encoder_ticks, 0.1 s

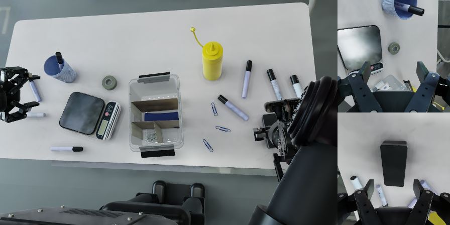R joints 91 -24 -84 92 -30 -20 2, 321 -380 67, 33 -5 -94, -15 98 -11, 73. L joints -106 72 43 -109 -20 7 22, 373 309 236, 47 -23 -85, 82 -23 51, 77. Camera 161 -193 851, 24 17 -95, 7 -98 -16
3087,1772,1094,3100,1702,1815,2066,73,842,2864,2532,807,1819,2125,2298,77

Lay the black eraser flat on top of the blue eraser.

3058,1736,1094,3057,1687,1822,2136,73,842,2864,2532,807,1819,2125,2298,77
